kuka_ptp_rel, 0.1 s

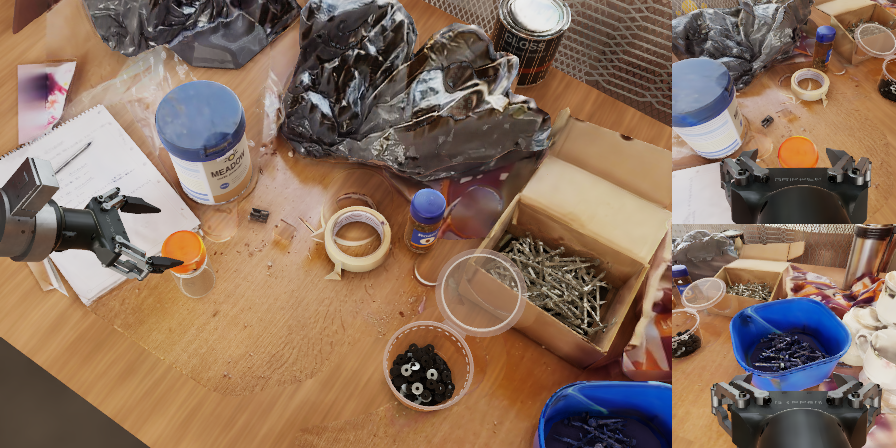R joints -121 74 72 135 20 -33 -37, 292 -353 138, 77 19 -60, 24 -97 0, 102. L joints 137 -36 -81 -129 -50 36 23, 342 337 148, 59 -34 -73, -49 -87 0, 89. Camera 122 -78 953, 39 26 -88, 55 -84 0

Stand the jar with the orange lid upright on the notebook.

L: PTP_REL {A1 -0.68, A2 1.10, A3 3.07, A4 0.79, A5 0.20, A6 -1.45, A7 -1.87}
L: GRIP(87.5)
